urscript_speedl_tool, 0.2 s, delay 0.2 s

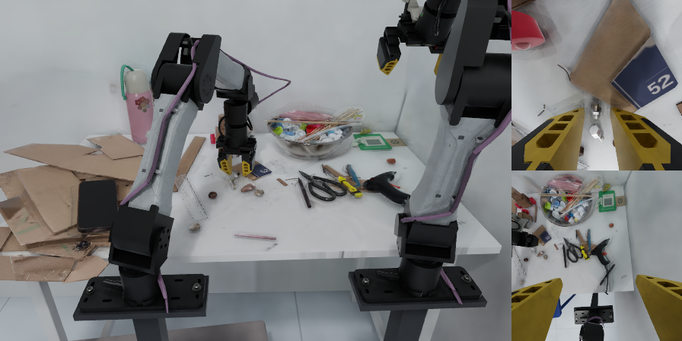R 310 189 762, -2 88 47, 100 1 2, 94. L -48 491 891, 0 100 0, 99 0 -17, 33. Camera 509, 0 48 88, 100 0 0

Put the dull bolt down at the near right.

speedl(in_tool([0.000, 0.000, 0.000, 0.00, 0.00, 0.00]), a=5) # right
rq_move(0) # right
speedl(in_tool([-0.001, 0.002, 0.002, -0.01, 0.00, 0.00]), a=5) # left
rq_move(166) # left
